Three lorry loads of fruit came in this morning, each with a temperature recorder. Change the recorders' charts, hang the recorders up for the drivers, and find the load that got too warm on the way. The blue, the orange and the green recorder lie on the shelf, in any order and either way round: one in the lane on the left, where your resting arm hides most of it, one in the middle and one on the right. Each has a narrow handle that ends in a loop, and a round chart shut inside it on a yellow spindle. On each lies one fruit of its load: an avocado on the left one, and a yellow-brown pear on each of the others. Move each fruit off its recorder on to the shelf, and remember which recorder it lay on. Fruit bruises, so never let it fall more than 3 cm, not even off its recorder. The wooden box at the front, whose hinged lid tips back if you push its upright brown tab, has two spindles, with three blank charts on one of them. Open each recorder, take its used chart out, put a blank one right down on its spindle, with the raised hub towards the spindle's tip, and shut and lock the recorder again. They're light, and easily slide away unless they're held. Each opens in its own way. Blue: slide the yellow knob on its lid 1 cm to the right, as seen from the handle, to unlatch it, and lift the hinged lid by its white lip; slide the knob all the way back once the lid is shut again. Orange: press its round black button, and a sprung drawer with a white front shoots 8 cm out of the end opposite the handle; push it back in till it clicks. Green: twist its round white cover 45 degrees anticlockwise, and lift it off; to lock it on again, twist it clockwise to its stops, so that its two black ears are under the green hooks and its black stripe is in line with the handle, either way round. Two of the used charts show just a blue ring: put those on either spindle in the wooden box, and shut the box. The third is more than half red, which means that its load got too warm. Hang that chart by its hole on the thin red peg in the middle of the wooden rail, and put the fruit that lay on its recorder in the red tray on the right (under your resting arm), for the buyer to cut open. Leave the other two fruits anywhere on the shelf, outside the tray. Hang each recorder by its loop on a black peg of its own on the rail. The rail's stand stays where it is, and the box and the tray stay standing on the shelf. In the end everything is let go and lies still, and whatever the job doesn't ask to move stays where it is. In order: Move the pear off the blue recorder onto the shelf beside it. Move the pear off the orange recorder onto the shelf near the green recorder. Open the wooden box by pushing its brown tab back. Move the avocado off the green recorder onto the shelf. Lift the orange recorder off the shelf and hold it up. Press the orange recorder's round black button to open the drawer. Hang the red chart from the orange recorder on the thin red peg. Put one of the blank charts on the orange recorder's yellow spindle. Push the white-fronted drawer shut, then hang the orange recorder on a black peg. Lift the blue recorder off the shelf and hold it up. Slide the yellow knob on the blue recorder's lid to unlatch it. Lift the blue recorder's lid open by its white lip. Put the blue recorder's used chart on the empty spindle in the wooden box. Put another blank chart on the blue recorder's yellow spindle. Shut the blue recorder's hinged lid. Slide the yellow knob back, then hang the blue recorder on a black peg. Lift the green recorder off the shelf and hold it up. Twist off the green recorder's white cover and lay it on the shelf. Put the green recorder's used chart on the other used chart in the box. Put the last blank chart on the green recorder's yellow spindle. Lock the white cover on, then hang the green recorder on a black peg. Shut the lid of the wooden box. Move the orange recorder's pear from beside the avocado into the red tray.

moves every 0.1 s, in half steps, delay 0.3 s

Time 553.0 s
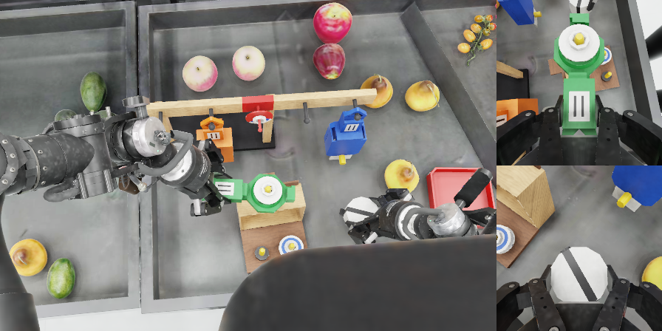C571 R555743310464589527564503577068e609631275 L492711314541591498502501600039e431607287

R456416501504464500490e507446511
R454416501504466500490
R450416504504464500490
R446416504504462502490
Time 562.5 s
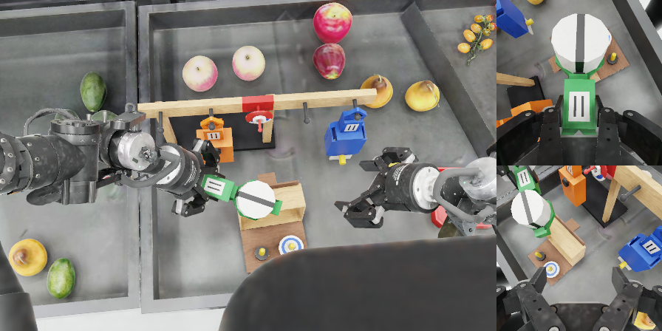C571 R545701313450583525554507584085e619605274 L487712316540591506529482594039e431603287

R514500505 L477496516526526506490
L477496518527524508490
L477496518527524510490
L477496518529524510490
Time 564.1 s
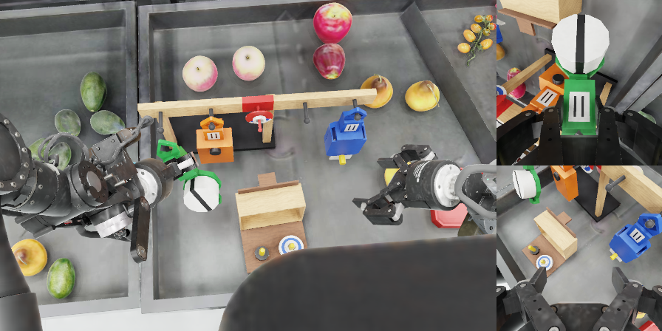C571 R550701314450583525554507584085e622604271 L470714328522581555588460523039e437602289

L485508509526514524490
L496508504515508513490
L479506511519500513490e399576457
L465510512523500522490
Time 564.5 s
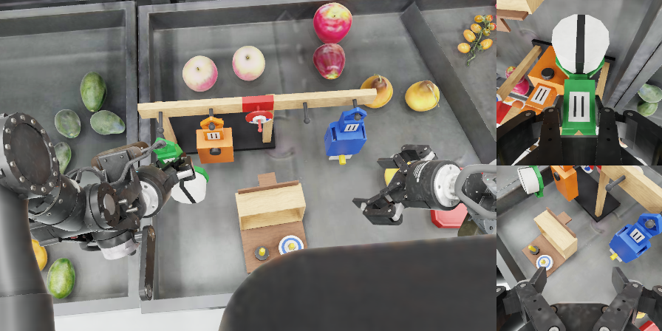C571 R550701314450583525554507584085e622604271 L468715329517573566596473505039e437609288

L470510506515498515490
L484510505511500509490
L487502513513502511490
L483504511511500513490
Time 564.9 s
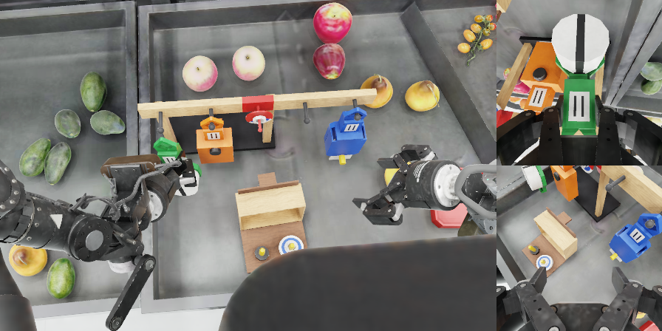C571 R550701314450583525554507584085e622604271 L464716331511565575599484500039e426619283

L489504509513502513490
L491502511513504511490
L489504509509502511490
L491500507506500506490
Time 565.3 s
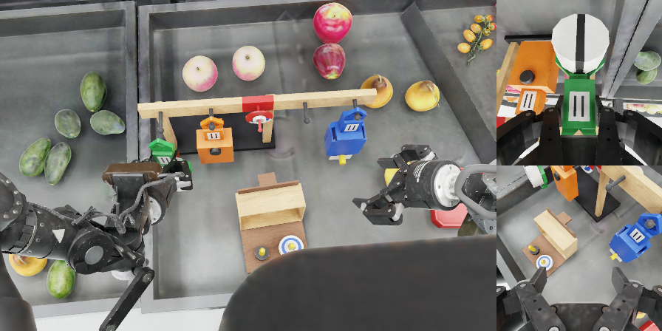C571 R550701314450583525554507584085e622604271 L462717334507558581600494496039e425624281

L500498504
hold
L498498504
L498498504
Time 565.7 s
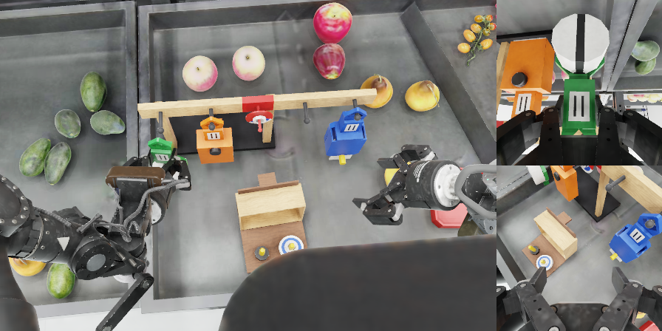C571 R550701314450583525554507584085e622604271 L461717335506556583600498494039e425627281

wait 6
R500500500500500500492 L500500506
R500500500500500500492 L501498510502500500490
R485512507500498500483 L503500516
R473526512500496498483 L503500520502500498490e487516487
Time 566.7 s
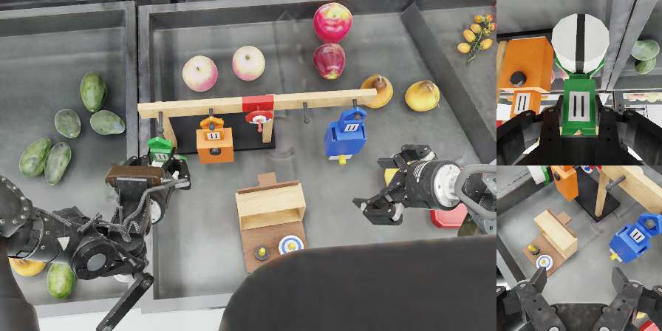C571 R550701314450583525554507584083e621604272 L460717336505555583600498495039e425627281

R457538517500494498483 L503500520e483518483
R448544522500494496483 L493504512
R444546522500494496483 L495504512
R461530513500496498483 L499502508
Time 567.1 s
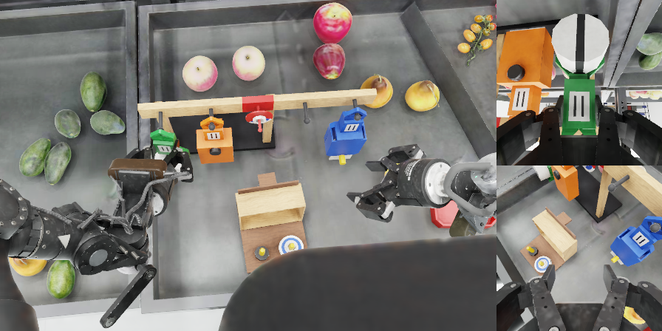C571 R546706316450583525552506585061e617607275 L461717340506553584600497494039e425629280

R463530513500496498483 L499500508e489512489
R456540521500496496483 L503502510e489514487
R442546522500494498483 L493504512
R457530511500496500483 L496504506
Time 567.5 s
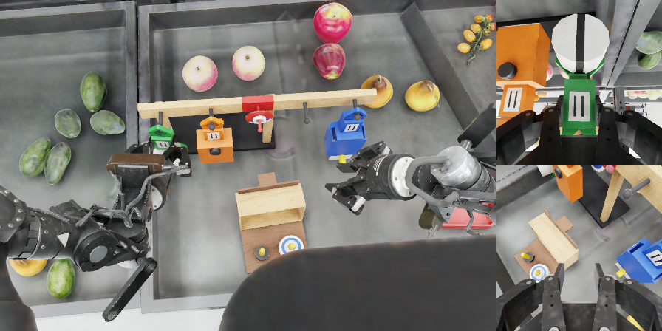C571 R538713320452585524550504587036e608614282 L462717342507553584600497494039e423630278

R463528511500496498485 L500504506
R463532515500496498488 L500506506
R459532513500494498491 L502506506e495514490
R465526510500496498495 L502504504e493514487
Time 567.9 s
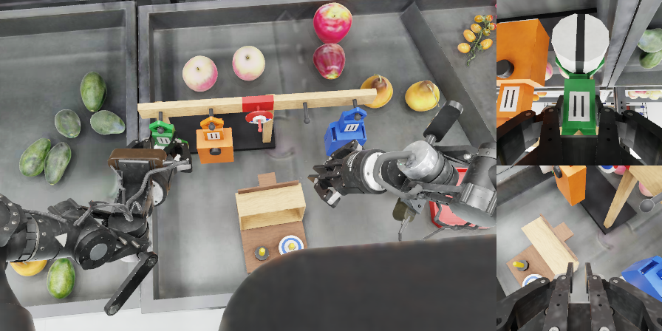C571 R530721324453585522547503588012e599620285 L461717344506553584600498495039e422632277

R473522508 L496506500
R484514505 L494506500
R486512503498498500500 L498504502
R488510505
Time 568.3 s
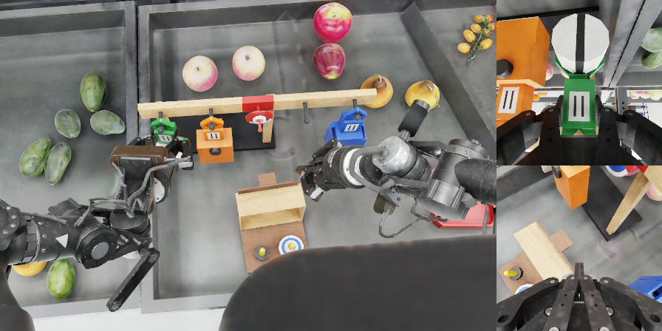C571 R524726327454586522545502589000e592625287 L461718345506554584600497495039e422633276

R488510505500498498500 L502504500
R488510503 L502504500e493512489
R488510501e490516495 L500504500e493514487
R490512501e490518495 L494506498
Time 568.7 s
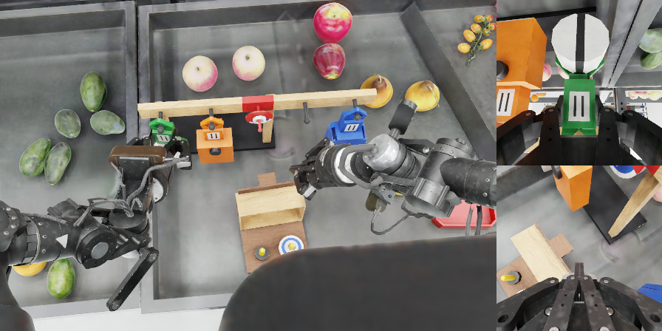C571 R521728328454586521544502590000e588627287 L461718346506553584600498495039e422634275

R492508501 L494506498
R496504500
hold
hold
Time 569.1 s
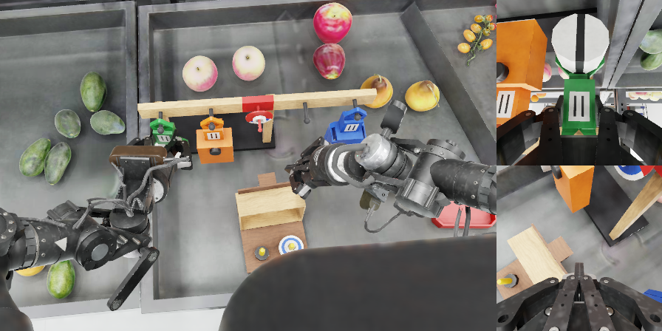C571 R519730329454587520543501590000e586629287 L460719346506554584600497495039e421635274

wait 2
L502500500500500502528
L500500500500500502528
L502500500500500500524
L500500498500500500507
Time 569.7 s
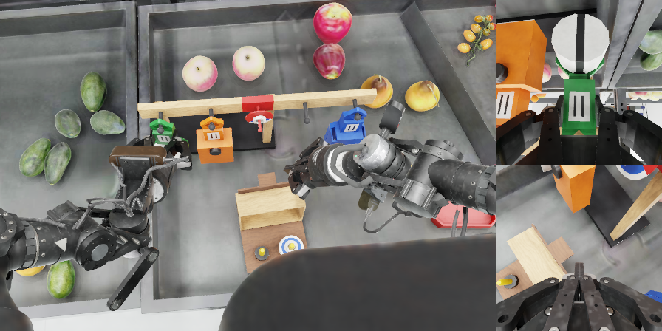C571 R519730329454587520543502590000e585630287 L460719346505554584600498495041e421635274

hold
hold
hold
L501496492
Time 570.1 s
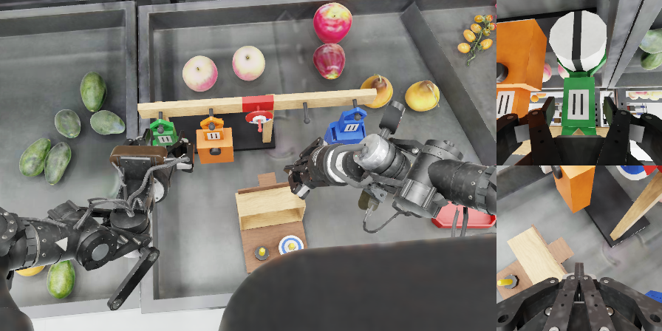C571 R519730329454587520543502590000e585630287 L461719346505553584600498495065e421635274

L499492488
L496486476500502500500
L492480465498504502500
L480490465493510510500
L470500472489518517500
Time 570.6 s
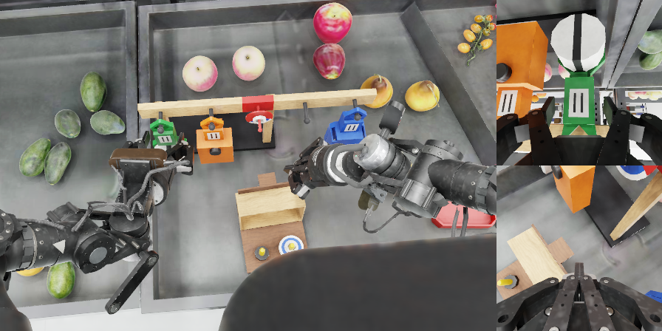C571 R519730329454587520543502590000e585630287 L460717343506553584600498494065e419634274

L462510477486522521500
L459512483486524523500e473470490
L459514483486524525500e477472490
L459516481488522525500
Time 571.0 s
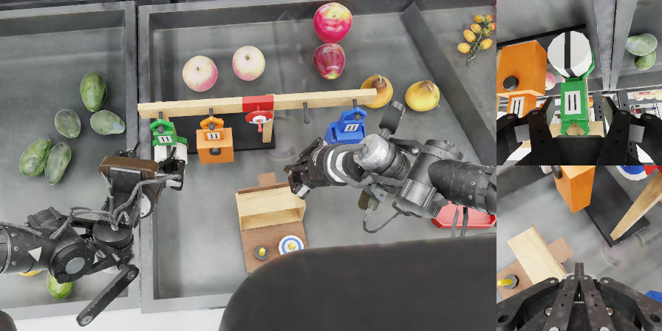C571 R519730329454587520543502590000e585630287 L455718336510561579598507482065e414628273

L463516479488524525500
L464516477486524525500
L463512479488522527500
L465512479488522527500
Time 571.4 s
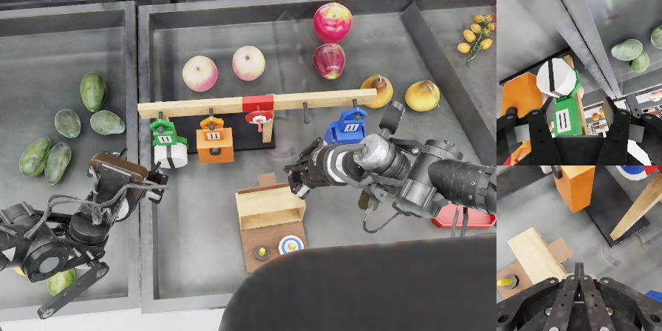C571 R519730329454587520543502590000e585630287 L448722331511570570590522463065e411622272

L472514476486524527500
L470512476486524527500
L470512476488522527500
L470512474488522527500
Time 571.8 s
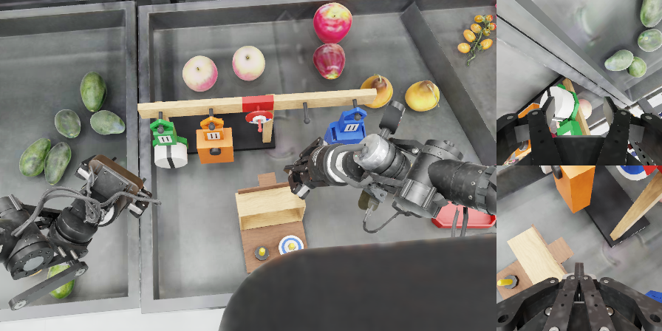C571 R519730329454587520543502590000e585630287 L440725326507579561577535446065e411618273

L474514472486524525500
L474512472486524525500
R498508500500498500500 L472512472488522527500
R498516500 L474512470488524527500e506498506
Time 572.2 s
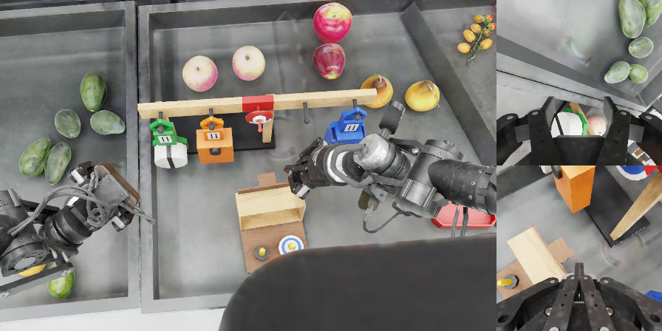C571 R519730329454587520543502590000e585630287 L433728319501585552559542431065e412615275

R494532496500494500500e485532489 L474512470486524527500e506500504
R492544493500494500500e475540484 L470512466486522525500
R495536492 L470512466486524525500
R495522492498498500500 L470512466486524525500
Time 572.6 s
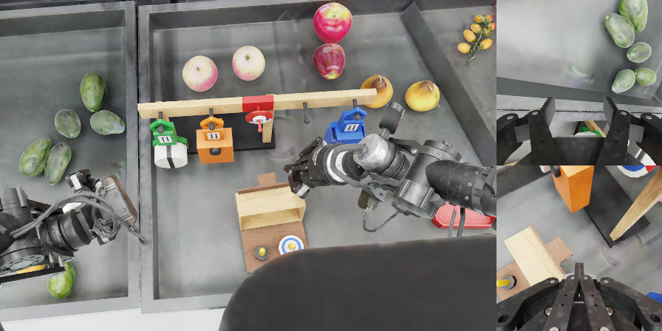C571 R519733330454586520541501591000e584632286 L426730313491589545537545418065e414614277

R499506486 L472510466486524525500
R502496476 L470512466486526525500
R505488456 L470512466486526525500
R510480447 L466512466488526525500
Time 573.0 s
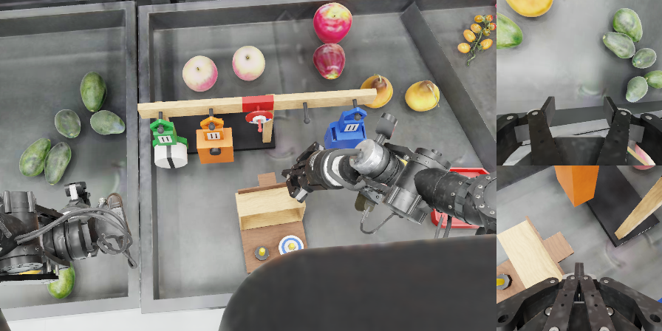C571 R518738328453586520540501591000e583636284 L419732306481590538514541410065e417614279

R513480437 L468512466488526523500
R515482433 L469512464488526523500
R513490455e539502485 L482508475493518514500
R514502449e533512480 L480510474493518514500
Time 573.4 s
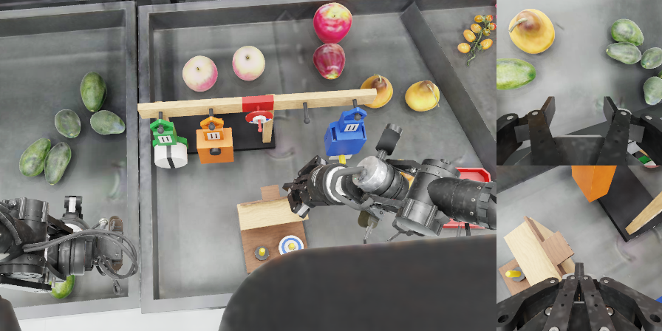C571 R519734318453586519540501592000e590634284 L411734300471589535489533406065e420616281

R515506437 L470512472491524519500
R510508445 L478512476493516514500e500520496
R512518449 L479512480495518514500e500522494
R512526443 L466512473495524518500
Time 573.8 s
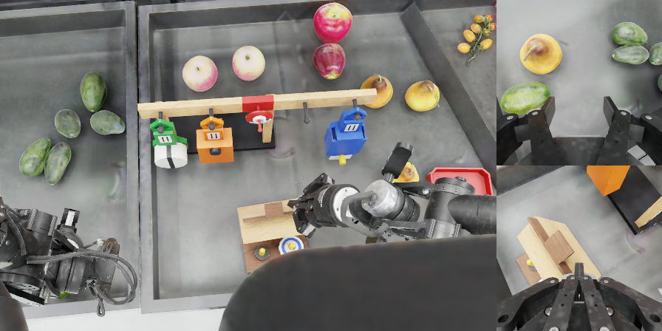C571 R521733307453586520540501592000e597634281 L406736295465587535471525408065e423619282

R510522449 L476510476495518514500
R507530456 L475512478497520514500
R507538460 L471514482497526516500
R507532462 L476514476495518512500
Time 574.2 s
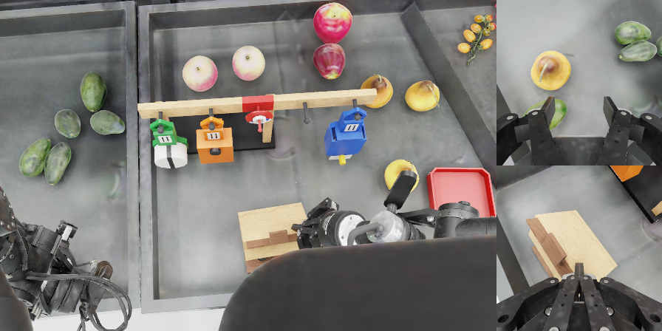C571 R523737297453586519540502592000e600637278 L401738290461585537457518412065e424624281

R502526474 L481514483497520512500e518532495
R499526480 L475514484499524514500e521540491
R501524480 L481514483497520512500
R499514488 L483514485499516510500
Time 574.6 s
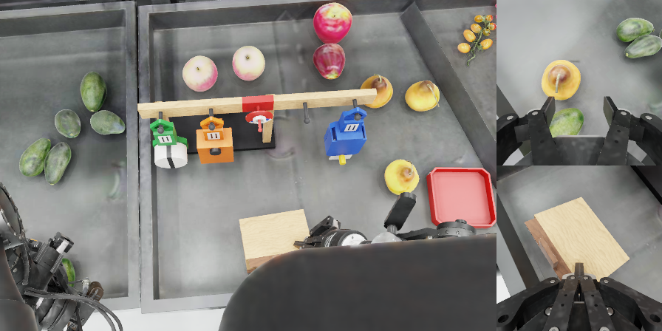C571 R524742292453586519540502592000e600641275 L395739288460581542442513420065e425629279

R499510492 L487512491501516508500
R498508494 L485512487499514508500
R501508492 L489510489500512506500
R500508494 L491508491500512506500
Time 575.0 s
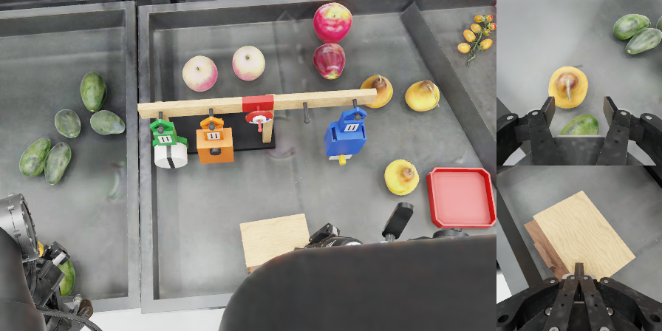C571 R524746289453586519540502591000e599643274 L392742286459578547431507428065e427635277

R500508494 L490508493500512506500
R498506494 L490508493500512506500
R498504494 L492508493500510506500e511520491
R498502496 L496506496e512514497
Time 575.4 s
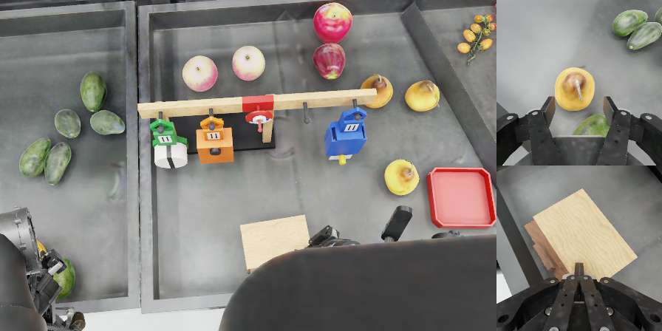C571 R524747289453586519540502591000e598644273 L389743284460576551425504434065e427639275

R500502496 L504504500
R500502496
hold
hold
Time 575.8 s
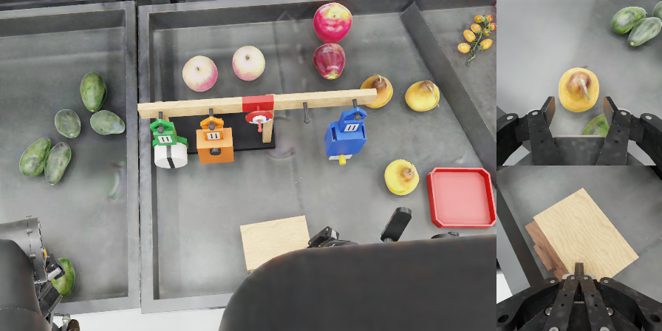C571 R524747288453586519540502591000e598644273 L388744283460575552422502438065e428642274

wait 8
R504492494 L500500500500500500522
R511482493 L500500500500500500522
R524462498 L500500500500500500515
R536446501
R547446517 L496508506
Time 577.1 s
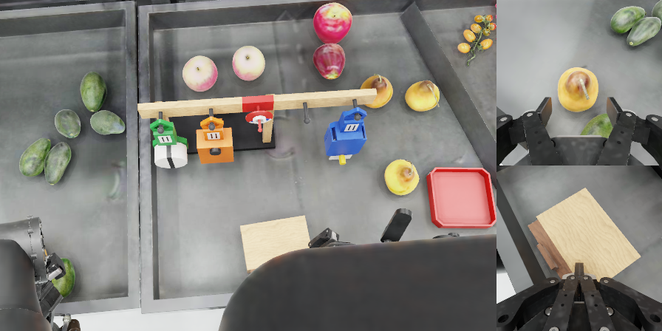C571 R524746287453586518540502592000e600643273 L388744283460575552422502438084e428642274

R552452534 L491518509
R544464535 L491518507
R543464537 L487526511
R547460539 L483536519
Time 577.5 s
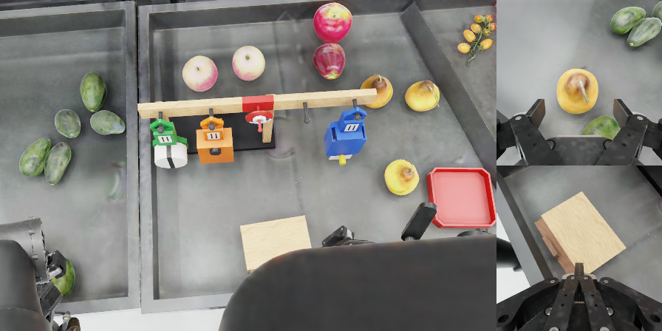C571 R532736288453586518540503592000e608635274 L387746285460575553422502438087e429643273

R547462541 L485536519
R541464539 L489528511
R534468532 L492520505
R530472530 L494516504
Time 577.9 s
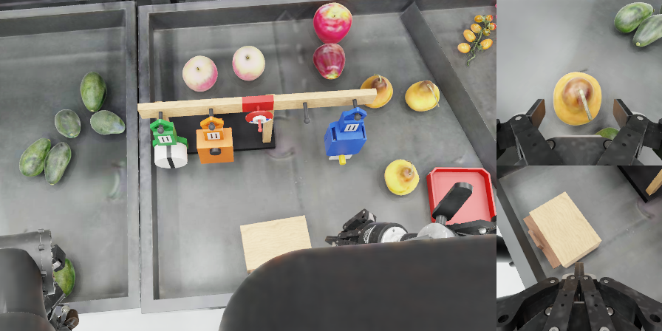C571 R541729295453587518540502592000e614627274 L384752289460575553422502438087e430647270

R522476524 L494514502
R519480519 L496510502e513512493
R511486515 L496506500e512510497
R509488513 L502508500
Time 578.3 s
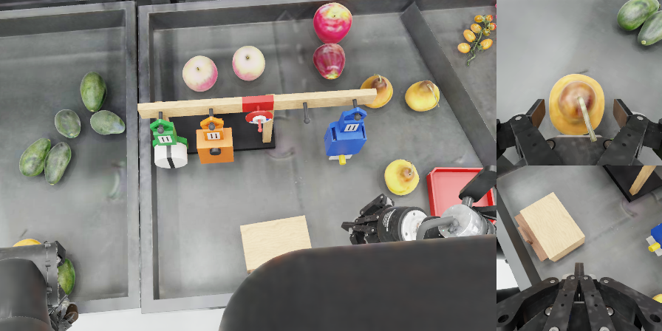C571 R547724299454587518540502592000e617621273 L383755291460575553422502438087e430650268

R509488513 L500506500
R511488515 L496506498
R509488513 L496506500
R509488513 L496506498
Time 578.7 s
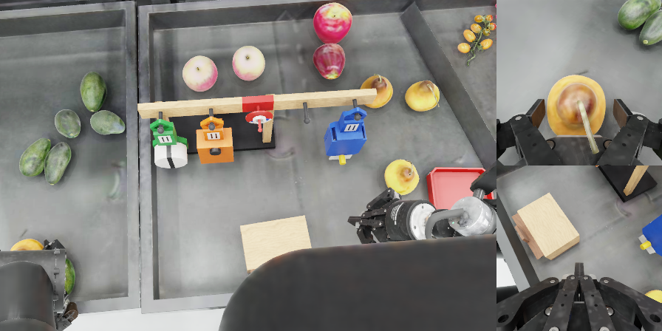C571 R549722301453587518540502592000e619618272 L382756292461575553422502438087e432651267

R507490511 L498504498
R503492508 L500504496
R502496506 L500502496
R500496506 L500502496
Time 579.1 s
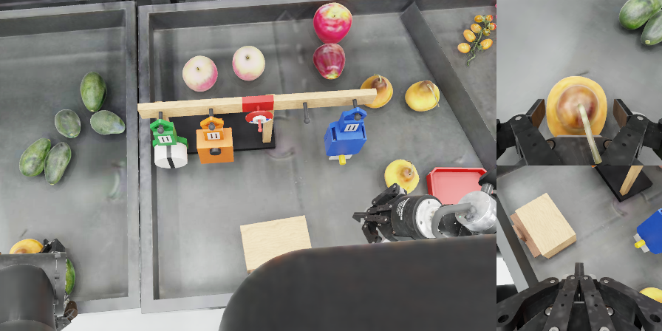C571 R551721303454587518540502592000e619617272 L382757292460575553422502438087e432652266

R498496504 L498502496
R498496504 L498502496
R498496504
R500498504
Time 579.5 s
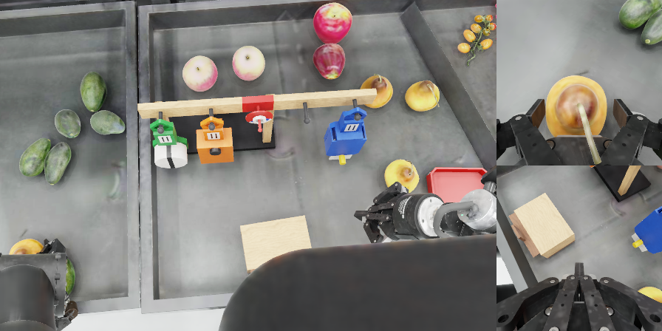C571 R551721303454587518540502592000e620616272 L382757292460575553422502438087e432652266

hold
hold
hold
L500500500500498500495
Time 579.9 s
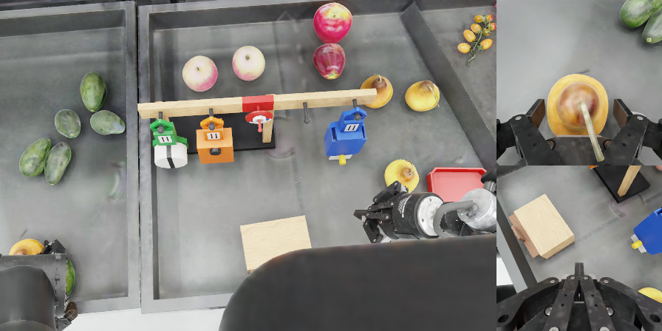C571 R551720303453586519540502592000e620616272 L382757292460575552422502438087e432652266

L500500500500498500495
L502498502500500498490
L502500502500500498490
L498500500500500500490
L500500500500500500490
L500500498500500500490
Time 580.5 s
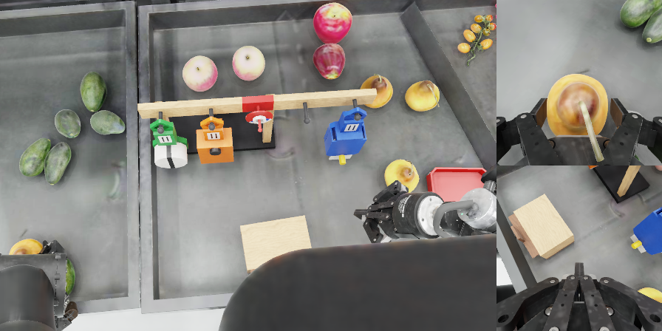C571 R551720303453587519540502592000e620616272 L382757292461576552422502438076e432652266

L500500500500500500490
L500500500500500500490
L500500498500500500490
L502500498500500500495
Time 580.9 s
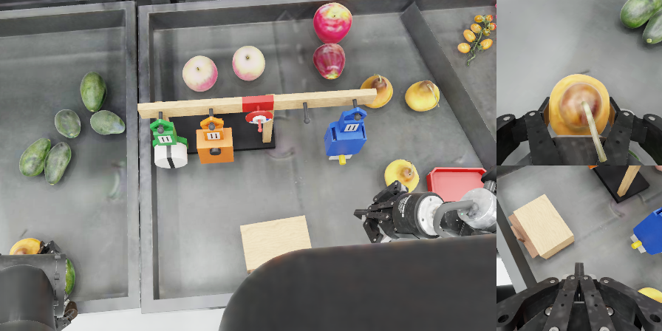C571 R551720303453586519540502592000e620616272 L382757292460575552422502438068e432652266

L500500500500500500495
L500500500500500500495
L500500500500500500505
hold
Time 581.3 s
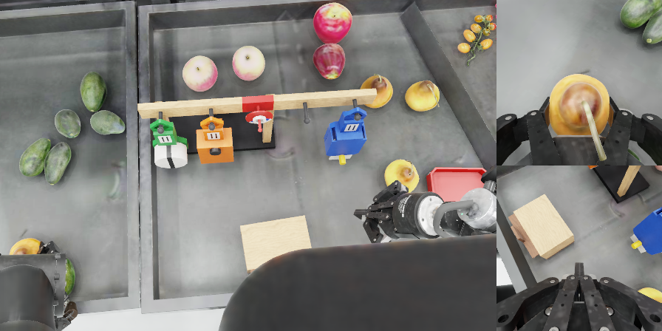C571 R551720303453586519540502592000e620616272 L382757292460575552422502438067e431652266

hold
L500488500
L500476500
L500452506500496498500
L501438508500494498500
L513442519501486490500
L526456522499476482500
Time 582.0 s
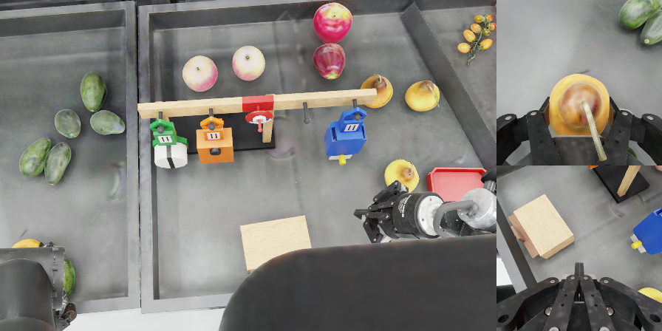C571 R551720303453586519540502592000e620616272 L383753290461577551422503437067e431647270

L534464527499472480500
L536468525500470478500
L538472523500468478500
L537472521499466480500
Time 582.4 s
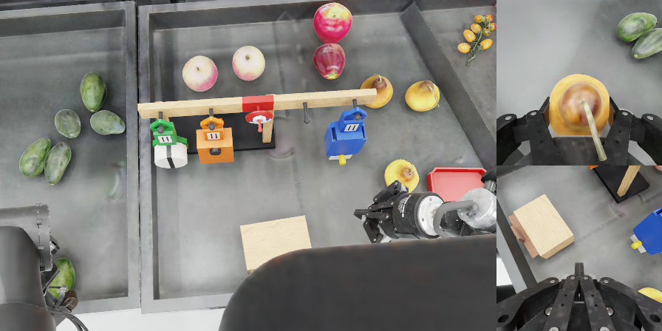C571 R551720303453586519540502592000e620616272 L387744292463582544433509426067e431635279

L539474521501468480500
L539476519501468480500
L537480515499466480500
L539482515501466480500
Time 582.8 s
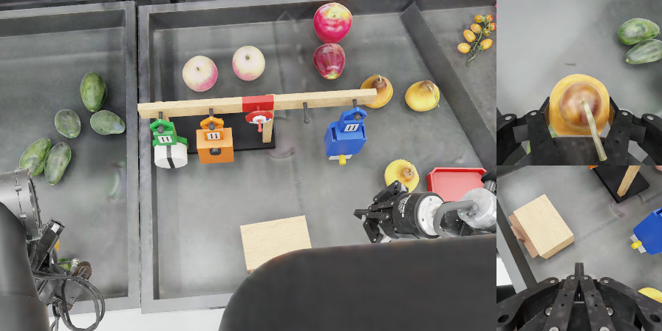C571 R551720303453586519540502592000e620616272 L396740295467588534455517412067e430624284

L539482513501466482500
L539484509499466482500
L541486511501466482500e480472495
L539488509501466484500
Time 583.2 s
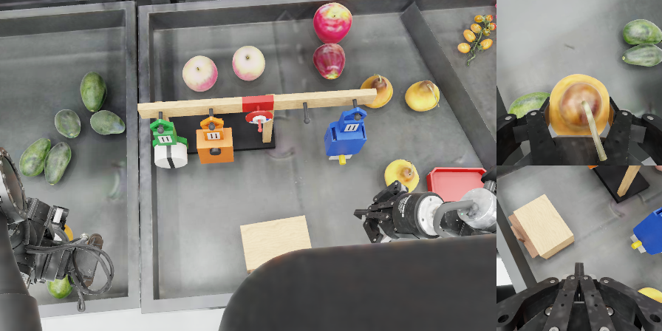C571 R551720303453586519540502592000e620616272 L404737296473593526482521404067e429616285

L538490505499464484500
L540490505499464484500
L542490507499464484500
L542492505499466484500
